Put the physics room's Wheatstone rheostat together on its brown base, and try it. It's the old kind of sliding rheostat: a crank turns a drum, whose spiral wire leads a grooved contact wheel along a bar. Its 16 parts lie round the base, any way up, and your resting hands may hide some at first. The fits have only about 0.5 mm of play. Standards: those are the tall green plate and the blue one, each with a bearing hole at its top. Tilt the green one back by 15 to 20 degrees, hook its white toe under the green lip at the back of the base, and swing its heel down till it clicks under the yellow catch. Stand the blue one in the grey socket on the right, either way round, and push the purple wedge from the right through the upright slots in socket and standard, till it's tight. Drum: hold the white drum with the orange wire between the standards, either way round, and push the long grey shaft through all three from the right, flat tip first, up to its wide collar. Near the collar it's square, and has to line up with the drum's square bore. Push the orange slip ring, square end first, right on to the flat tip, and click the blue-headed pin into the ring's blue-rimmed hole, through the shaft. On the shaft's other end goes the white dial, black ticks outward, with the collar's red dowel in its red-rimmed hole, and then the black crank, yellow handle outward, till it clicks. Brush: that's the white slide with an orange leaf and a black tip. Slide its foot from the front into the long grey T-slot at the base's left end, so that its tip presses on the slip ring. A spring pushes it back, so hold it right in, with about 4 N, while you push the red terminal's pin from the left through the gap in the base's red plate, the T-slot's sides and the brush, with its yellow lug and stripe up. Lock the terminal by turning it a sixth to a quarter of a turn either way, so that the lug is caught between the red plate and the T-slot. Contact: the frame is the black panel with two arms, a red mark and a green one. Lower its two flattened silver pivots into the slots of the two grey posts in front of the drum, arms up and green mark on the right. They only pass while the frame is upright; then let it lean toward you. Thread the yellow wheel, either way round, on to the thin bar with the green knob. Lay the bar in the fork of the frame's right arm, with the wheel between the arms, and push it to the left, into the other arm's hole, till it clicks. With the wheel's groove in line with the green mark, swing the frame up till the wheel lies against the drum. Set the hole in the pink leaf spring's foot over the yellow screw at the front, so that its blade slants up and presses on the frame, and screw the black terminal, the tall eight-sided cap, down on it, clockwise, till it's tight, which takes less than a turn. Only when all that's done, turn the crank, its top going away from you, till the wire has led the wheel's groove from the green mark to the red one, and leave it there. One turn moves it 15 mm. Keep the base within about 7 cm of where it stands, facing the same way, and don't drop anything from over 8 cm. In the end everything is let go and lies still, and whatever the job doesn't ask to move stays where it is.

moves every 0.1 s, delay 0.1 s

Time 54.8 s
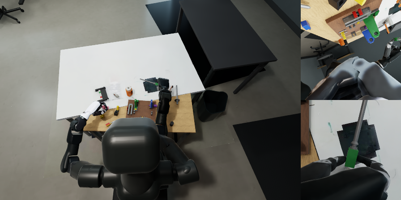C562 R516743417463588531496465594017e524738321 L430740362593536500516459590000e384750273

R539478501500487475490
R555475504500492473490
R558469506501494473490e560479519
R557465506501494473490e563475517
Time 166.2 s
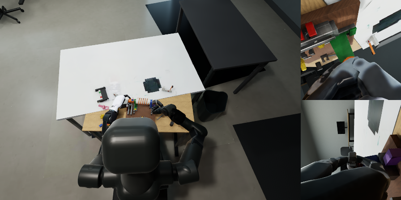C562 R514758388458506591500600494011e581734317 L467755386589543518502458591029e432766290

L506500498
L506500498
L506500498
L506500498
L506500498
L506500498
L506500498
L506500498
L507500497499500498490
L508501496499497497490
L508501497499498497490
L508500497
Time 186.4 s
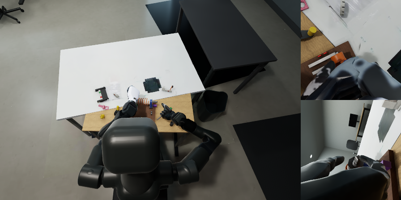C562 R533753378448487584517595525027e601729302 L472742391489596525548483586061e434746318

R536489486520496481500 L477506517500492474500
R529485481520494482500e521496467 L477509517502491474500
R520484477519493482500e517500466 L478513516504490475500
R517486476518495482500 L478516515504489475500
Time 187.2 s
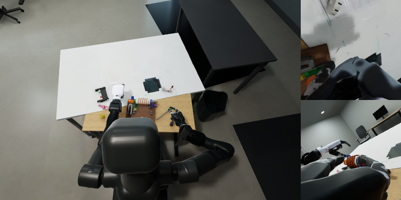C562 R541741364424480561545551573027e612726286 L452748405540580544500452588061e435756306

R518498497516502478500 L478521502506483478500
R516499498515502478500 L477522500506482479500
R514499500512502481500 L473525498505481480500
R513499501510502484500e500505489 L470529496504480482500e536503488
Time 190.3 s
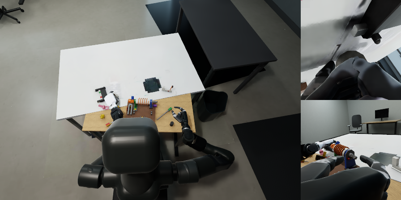C562 R547739362419493559558511581028e612731278 L435773409541553574442453566061e459758301

hold
hold
L501501500500501499460
L501500500500501499460
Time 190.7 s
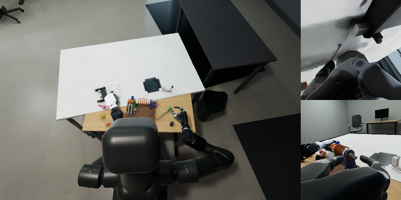C562 R547739362419493559558511581028e612731278 L435773409541553574442453566053e459758301

L500500500500500500460
L499501500500500500460
L499501500500500500460
hold
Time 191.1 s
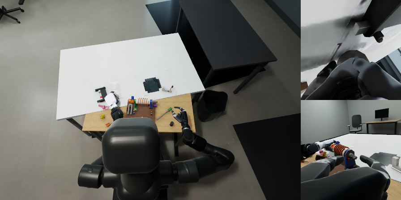C562 R547739362419493559558511581028e612731278 L435773409542553574442453567053e459758301

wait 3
R496487503509498497534 L500491499
R493474507517497493534 L500483499
R489468507521496491518 L501471499500502498490
R486464505523495490500e492510505 L504464499500505496490
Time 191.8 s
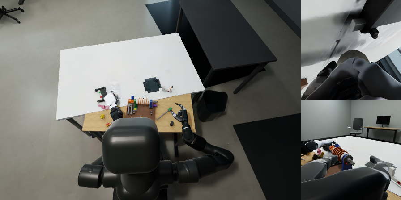C562 R545731364417490555556489582058e611732279 L435770408544554572441456568053e459758300

R482466502523494490500e491511504 L512466493500513494490
R483469499522495490500 L520474486499519492490
R481474496521495489500 L522485476497522492490
R479473494522494488500 L519495469496522493490
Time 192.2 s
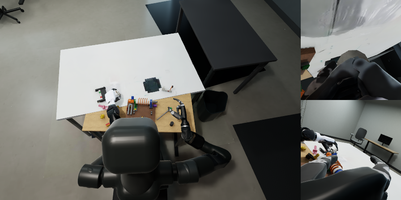C562 R538718362411488545545454577058e609734282 L445759403567548557455465582053e457759299

R477476492521494488500 L516496462497522495490
R476478490521494487500e494504510 L514494457497522495490
R475482488521494486500e494504509 L512487454499523496490e469514482
R476485487521494487500 L511481455501523496490e465513485
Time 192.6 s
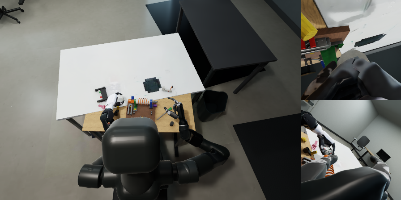C562 R529711357406494535527426561058e608734285 L454754388587540529482471594053e451763294

R476490487521494486500 L514479459502522497490
R474493486520495485500 L520477463502522497490
R474497486520495484500 L530476467501523496490
R474499486520495484500 L535477470500524495490e474499504
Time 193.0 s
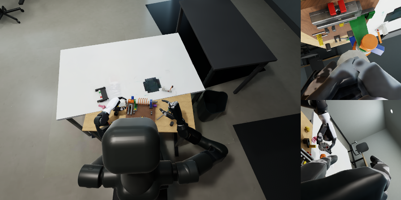C562 R519708351404505529506407536058e606733289 L463746372595533500510470595053e442765292

R476504487519496484500 L536479471498524495490e471497506
R476506487519496484500 L532484471497524497490
R477510489519496483500 L528486471495523497490
R478512491519497482500 L530484471493523495490e485491514
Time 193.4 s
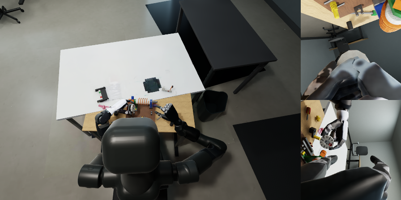C562 R510712345406520529482402509058e605732294 L477738360592523467539472588053e435763295

R479515493519497482500 L526485476492520496490e481491514
R480517495519498482500e493500511 L518489480493516498490
R480521499518499482500e491502512 L511490486494512499490
R480522500518499483500 L510491488494510498490e485492511
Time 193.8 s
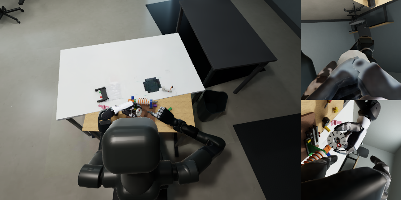C562 R502720343413535535457412482058e603731298 L486733351582513444557477579053e431761299

R480522504516499485500 L506494494497506499490e480493507
R479521507514499486500
R480515508508499492500 L497502502
R482508508503499498500 Le482496501
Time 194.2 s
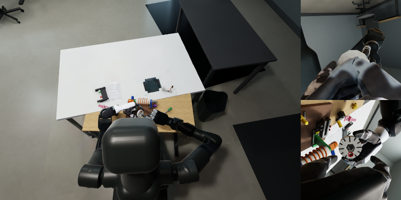C562 R496729344420543542442425467058e600732302 L487731349579510439561479576053e428759301

R488504504 Le483496501
R494501500 L497503501
R497499499
hold
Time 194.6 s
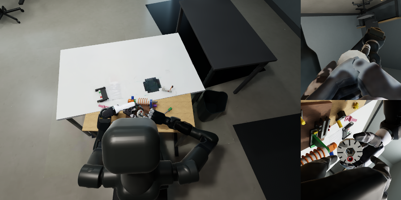C562 R493730346420543543442426466058e596733305 L487732349579510440561479576053e424758301

hold
hold
hold
hold
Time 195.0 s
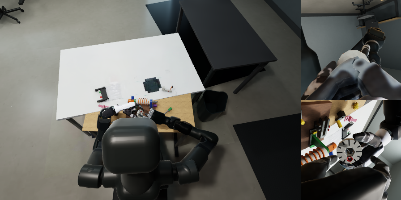C562 R493730346420543543442426465058e596733305 L487732349579511440561479576053e424758301

hold
hold
R498503502502503497500
R495506505504506495500
R492505505503504498500
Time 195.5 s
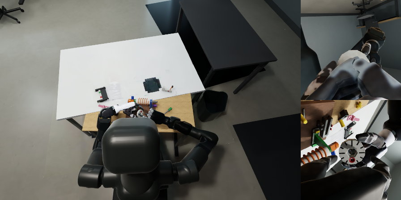C562 R492732348425545547437430466058e595734305 L487731349579510440561479576053e423758301

R490504503
R491504503
R492504504
R495501503
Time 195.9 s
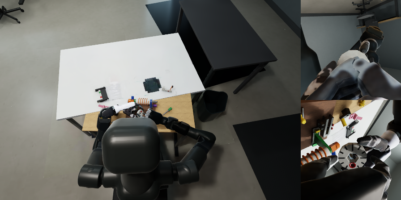C562 R489734348425545548437430466058e593736306 L487731349579510440561479576053e423758301

R498499501
hold
hold
hold
R500499500501501500460
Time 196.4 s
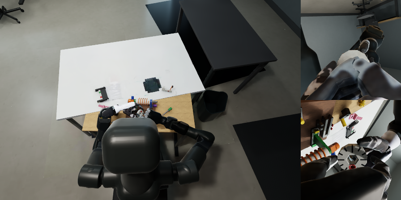C562 R488734349425545548437430466058e592736307 L487731349579510440561479576053e423758301

R500499500501501500460
R501500500500500500460
R500499500500500500460
R500500500500500500460
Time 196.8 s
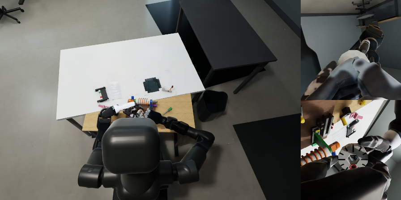C562 R488734349425545549436430466051e592736307 L487731349579510440561479576053e423758301

hold
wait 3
L500500500500500500524
L500500500500500500524
L500500499500500500516e484496500
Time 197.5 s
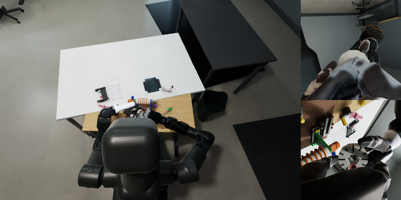C562 R488734349425545549436430466051e592736307 L487731349579510440561479576063e422758301

L499500498500500500506e479495500
L490502503
L486498509
L482496514
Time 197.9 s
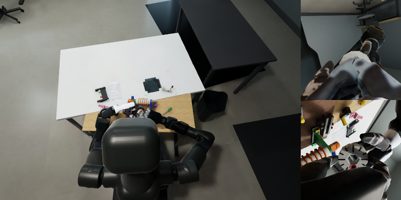C562 R488734349425545549436430466051e592736307 L486732350579510439562480576066e417756301

L478495519e473482510
L475503524503492500500e470488500
L471514530506484503500
R507496511491503501490 L472524523508479502500
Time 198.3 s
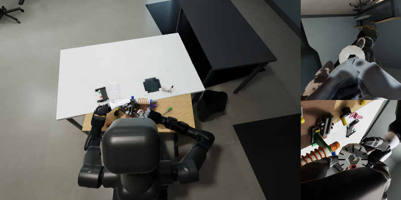C562 R488734349425545549436430466051e592736307 L477732358584514447555476580066e411754300

R513493522481506502490 L475530515510477500500
R518491527478508502490 L468531501509478493500
R520491526478507502490 L461530492506480488500
R519493523477506502490 L448521491500480484500
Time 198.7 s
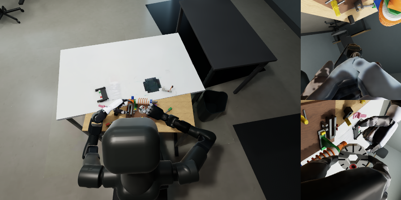C562 R493732358427556539438421496051e594733308 L464741363596515476527461588066e408760286

R519494522477506501490 L440509493497481482500
R518493519477506500490 L439499498496482484500
R518493517477505500490 L443496501495483487500
R518492515478505501490 L453495503496486491500
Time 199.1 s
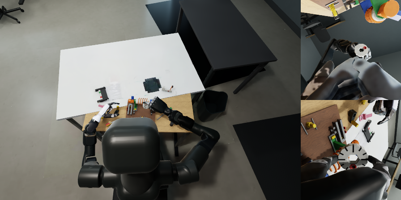C562 R499731364428566521440425529051e597727309 L443741361600493499498462592066e407765272

R519492515478505500490e507485503 L462495503497489494500
R519492513477505499490 L473496502498492495500
R519491512477505499490 L479496502498494496500
R521490511477506499490 L488497501499496498500
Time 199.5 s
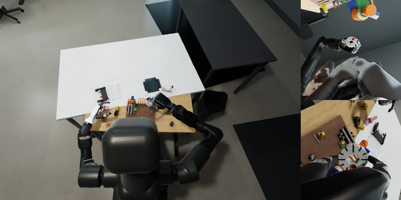C562 R505729368428570500442440556051e600721311 L431740362598487511485466593066e405765268

R522489512477506498490 L495497500
R523490512477507498490 L499497500
R523490513478508498490 L499498500
R521493512478508500490 L499498500
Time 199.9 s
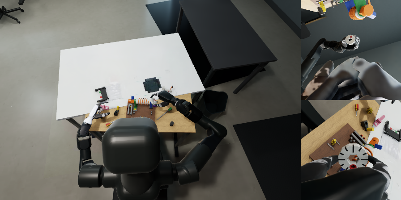C562 R512727371429568481446466577051e602714313 L430740362598487513484466593066e405765268

R519496511478509501490 L499498500
R516502510477510503490
R514505508477510505490
R511509507478510507490e501492502
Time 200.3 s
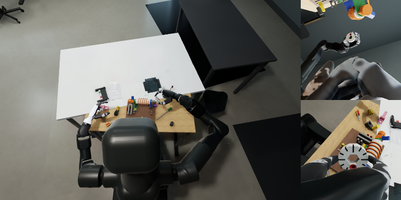C562 R518728375424557469457492590051e602710315 L430740362598486513483466592066e405765268

R509512506478511507490e501492502
R510516506479511506490
R510516508479512508490
R510518508479513508490
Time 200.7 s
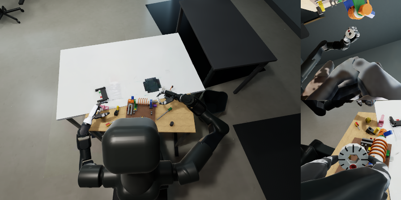C562 R520733376413535465469518593051e602708316 L430739362598486514482466592066e405765267

R510519509480514507490e501487503
R510520509481514507490
R510520510481515507490
R509522510481516508490e498498503
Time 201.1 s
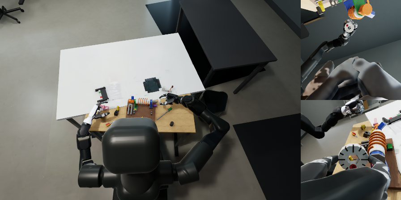C562 R523740380404515475483542589051e602706316 L430739362598486514482466592066e405765267

R509527509481515507490
R508528510482516506490
R506529510482517506490
R499527506485513504490
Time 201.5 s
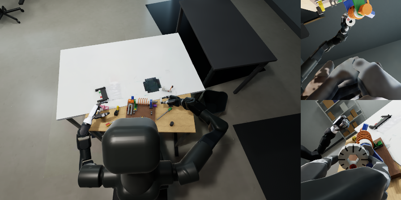C562 R526749384400501496497563578051e601707317 L430739362598486514482466592066e405765267

R493523504489509503490
R487512502494504501490
R485506500e492493510
R490502499e495491508
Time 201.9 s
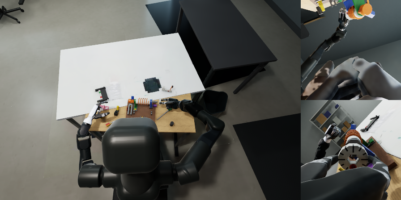C562 R524757385400499505503572569051e598709319 L430739362598486514482466592066e405765267

R495496502
R498495503
R500497502
R500498502
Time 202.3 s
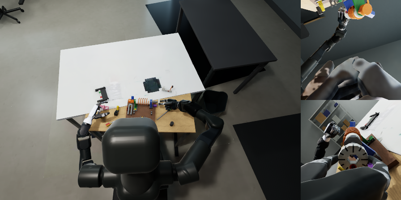C562 R523757385400500504503572570051e597707321 L430739362598486514482466592066e405765267

R500499502
hold
hold
hold
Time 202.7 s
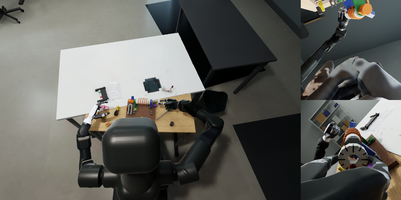C562 R523757385400500504502571570051e597707321 L430739362598486514482466592066e405765267

R499499501499499501490
R499499502497498502490
R497499502498498501490
R496501501e494488509
R494501499e494485509
